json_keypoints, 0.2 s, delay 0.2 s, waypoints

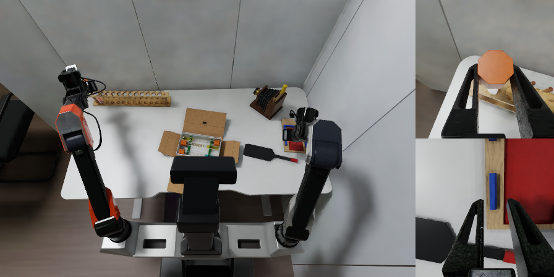R 397 -387 71, 43 -2 -91, -5 -100 0, 20. L 608 558 174, 82 30 -48, 35 -94 2, 27. Camera -114 -35 986, 48 2 -88, 2 -100 -1
{"right": {"points": [346.5, -385.0, 179.3, 398.4, -367.3, 70.8, 396.5, -406.8, 70.6]}, "left": {"points": [509.2, 522.0, 231.7, 616.3, 535.5, 174.3, 599.8, 579.9, 173.6]}}

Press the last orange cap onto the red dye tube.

{"right": {"points": [347.2, -385.0, 179.8, 399.4, -366.8, 71.4, 397.1, -406.9, 71.0]}, "left": {"points": [510.3, 521.6, 217.5, 611.1, 547.3, 157.0, 604.1, 566.0, 156.4]}}
